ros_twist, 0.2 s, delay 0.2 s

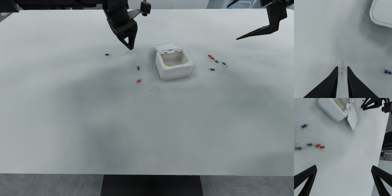R 606 -254 111, 13 74 -66, 61 47 64, 100. L 603 95 31, 8 -17 -98, -86 -51 1, 16. Base. Camera 216 23 288, 51 1 -86, 1 -100 -1

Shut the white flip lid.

right_twist: {linear: {x: 0.000, y: 0.000, z: 0.000}, angular: {x: 0.00, y: 0.00, z: 0.00}}
right_gripper: {position: 0.100}
left_twist: {linear: {x: -0.006, y: 0.006, z: -0.001}, angular: {x: 0.00, y: 0.00, z: 0.00}}
left_gripper: {position: 0.016}
cmd_vel: {linear: {x: 0.000, y: 0.000}, angular: {z: 0.00}}
